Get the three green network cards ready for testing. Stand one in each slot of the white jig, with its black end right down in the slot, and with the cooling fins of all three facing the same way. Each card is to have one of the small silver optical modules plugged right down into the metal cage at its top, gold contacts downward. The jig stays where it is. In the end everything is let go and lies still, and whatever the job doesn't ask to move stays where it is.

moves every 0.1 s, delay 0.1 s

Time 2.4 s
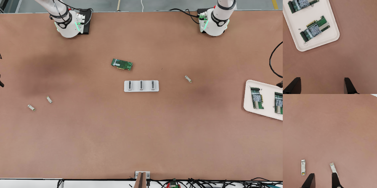C570 R311702330532586460420502441027e350594446 L645672323506600507443509418064e628595437

R486532496493491496500 L517512494500486496500
R486532494494491495500 L518513494500486496500
R486533492493490494500 L518513493500485496500
R485537491492489494500 L521515493500484496500
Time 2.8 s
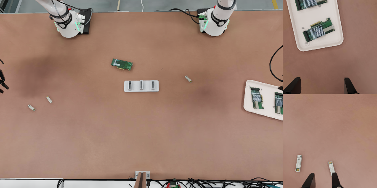C570 R308713331538583458425501434027e348596438 L648676322506599509454510412064e629596434

R486531491494491495500 L518512493500487497500
R486535491494492495500 L519512493500486497500
R489536489494492494500 L519513492500485496500
R490540489493491494500 L520514491500483496500
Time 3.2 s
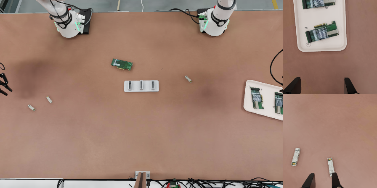C570 R305725332546578459432501426027e343603427 L653681322507599510468512406064e630597432

R491532489494493495500 L517511492500487496500
R492535488494494495500 L519511491500486496500
R495536487494495495500 L520512491500485496500
R496540487494495495500 L522513490500483496500
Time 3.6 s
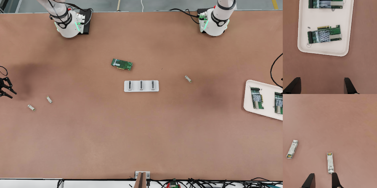C570 R303736331552575460437502422027e338609419 L656686321507599512480513403064e630598429

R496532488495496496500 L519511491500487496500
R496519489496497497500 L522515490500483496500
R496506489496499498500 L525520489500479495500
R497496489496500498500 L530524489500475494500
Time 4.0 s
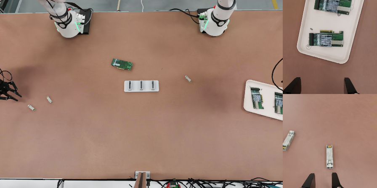C570 R303748331556573461441502419027e333617413 L661691320507599514497514401064e632600425

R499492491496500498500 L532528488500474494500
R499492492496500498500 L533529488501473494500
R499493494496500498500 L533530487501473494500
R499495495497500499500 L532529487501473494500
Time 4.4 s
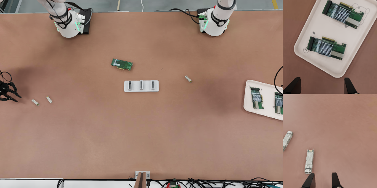C570 R303748329557572460441502419027e333618412 L669700319508598517523515404064e633604420

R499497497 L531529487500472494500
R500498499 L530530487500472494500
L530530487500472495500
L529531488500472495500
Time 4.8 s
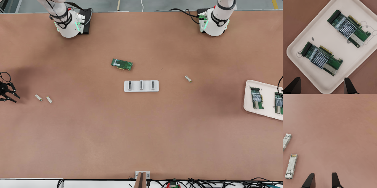C570 R302747328557571459441500419027e332618412 L677708318510597521546514412064e635609413

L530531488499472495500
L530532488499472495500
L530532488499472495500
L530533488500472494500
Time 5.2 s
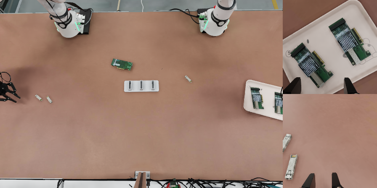C570 R302747328557571459441500419027e332618412 L687720317509596525571511431064e638616406

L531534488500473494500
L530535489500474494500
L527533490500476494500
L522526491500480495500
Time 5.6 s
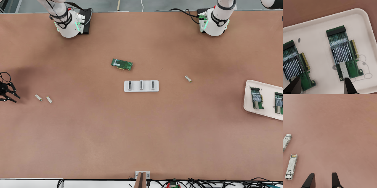C570 R302747328557571459441500419027e332618412 L696731316509596528587506452064e641625400

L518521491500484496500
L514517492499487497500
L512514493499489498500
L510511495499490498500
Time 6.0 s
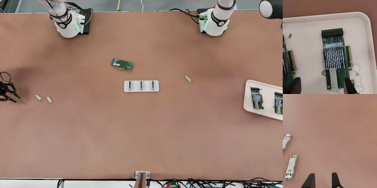C570 R302747328557571459441500419027e332618412 L701738316508595530594503465064e644632396

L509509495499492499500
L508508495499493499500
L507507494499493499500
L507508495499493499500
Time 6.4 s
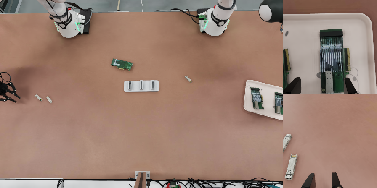C570 R302747328557571459441500419027e332618412 L703742316508595531596501471064e645635395

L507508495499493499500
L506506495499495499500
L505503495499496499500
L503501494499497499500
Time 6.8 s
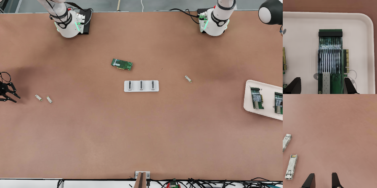C570 R302747328557571459441500419027e332618412 L704744316508595531597501474064e645636394

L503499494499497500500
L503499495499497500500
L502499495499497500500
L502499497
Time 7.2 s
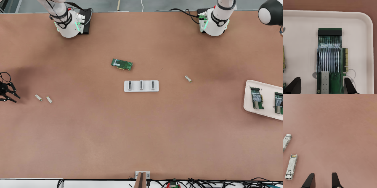C570 R302747328557571459441500419027e332618412 L704744315508595531597500475064e645637394

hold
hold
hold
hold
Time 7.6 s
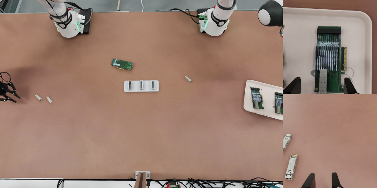C570 R302747328557571459441500419027e332618412 L705744314507595530597500477064e646638393

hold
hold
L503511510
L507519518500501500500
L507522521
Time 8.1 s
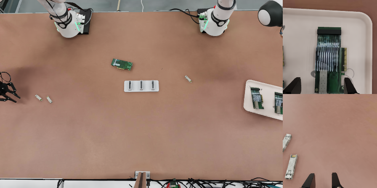C570 R302747328557571459441500419027e332618412 L705745315507595531597500478064e646638393

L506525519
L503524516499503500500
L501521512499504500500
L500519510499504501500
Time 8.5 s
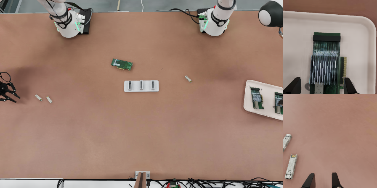C570 R302747328557571459441500419027e332618412 L707752320507595532598500479064e646639393

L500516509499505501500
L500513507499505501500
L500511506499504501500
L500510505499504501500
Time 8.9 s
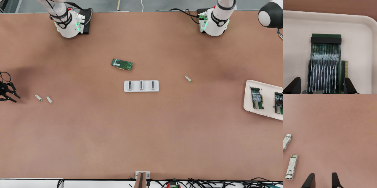C570 R302747328557571459441500419027e332618412 L707756322507594532598500478064e647640393

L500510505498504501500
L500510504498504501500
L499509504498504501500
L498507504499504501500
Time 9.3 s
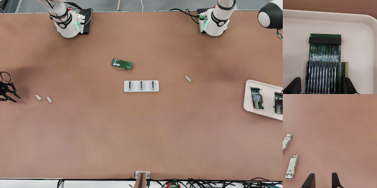C570 R302747328557571459441500419027e332618412 L708759322508594532598499478064e647640393

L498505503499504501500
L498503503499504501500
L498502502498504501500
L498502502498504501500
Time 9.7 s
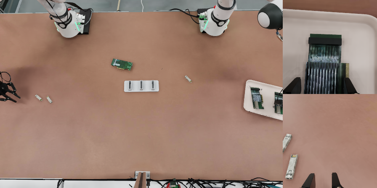C570 R302747328557571459441500419027e332618412 L708760323508594532598499478064e647641392

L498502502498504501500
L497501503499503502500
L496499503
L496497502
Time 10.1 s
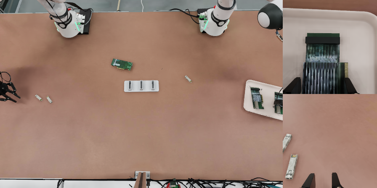C570 R302747328557571459441500419027e332618412 L708761323508595531597500476064e647641392

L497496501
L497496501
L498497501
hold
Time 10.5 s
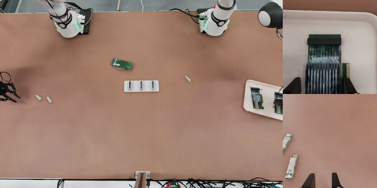C570 R302747328557571459441500419027e332618412 L708760323507595530597500475064e647639393

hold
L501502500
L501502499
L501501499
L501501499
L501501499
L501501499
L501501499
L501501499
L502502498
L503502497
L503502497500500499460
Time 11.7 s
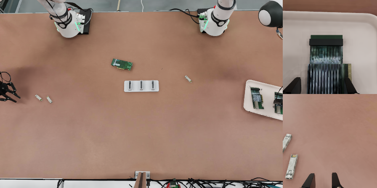C570 R302747328557571459441500419027e332618412 L707760323507595530597501475064e646639393

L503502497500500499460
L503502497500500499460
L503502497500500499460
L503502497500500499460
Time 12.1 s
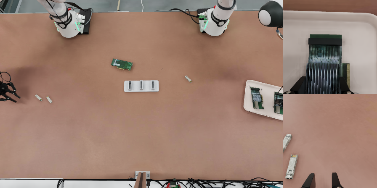C570 R302747328557571459441500419027e332618412 L707760323507595530597501475049e646639393

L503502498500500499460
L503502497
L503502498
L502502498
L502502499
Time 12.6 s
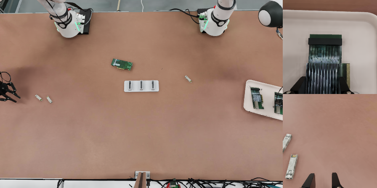C570 R302747328557571459441500419027e332618412 L707760323507595530597500475049e646639393

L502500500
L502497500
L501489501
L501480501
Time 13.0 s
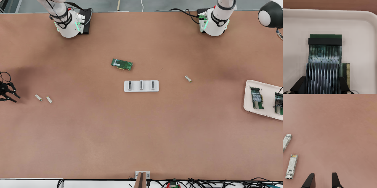C570 R302747328557571459441500419027e332618412 L708760322508595530597500475049e646639393

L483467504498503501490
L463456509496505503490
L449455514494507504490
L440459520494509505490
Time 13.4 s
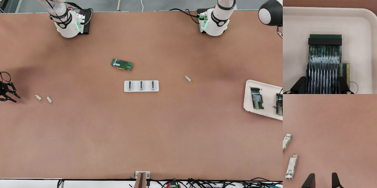C570 R302747328557571459441500419027e332618412 L705755320509596527596499473049e645636394

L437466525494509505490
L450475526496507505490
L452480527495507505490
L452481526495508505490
